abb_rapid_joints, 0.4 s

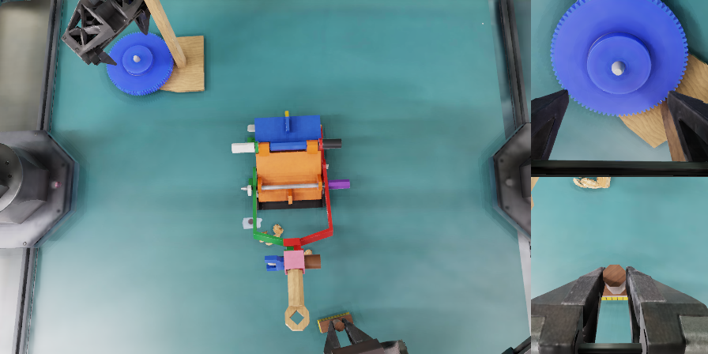R joints 47 40 -14 -35 91 129, -223 -84 66, 69 17 -71, 24 -97 0, 13. L joints 49 0 35 4 55 -89, 241 263 88, 2 1 -100, 73 -68 0, 68. Camera -156 -7 792, 22 4 -97, 0 -100 -5
T_ROB_R: MoveAbsJ [47.4,40.5,-13.6,-34.7,91.5,129.4], vmax, fine, tool0;
T_ROB_R: g_MoveTo 13.5;
T_ROB_L: MoveAbsJ [49.0,-0.1,34.7,4.4,55.1,-89.5], vmax, fine, tool0;
T_ROB_L: g_MoveTo 68.0;

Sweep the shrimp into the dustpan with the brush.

T_ROB_R: MoveAbsJ [47.1,37.8,-16.0,-35.0,95.5,126.2], vmax, fine, tool0;
T_ROB_R: g_MoveTo 0.0;
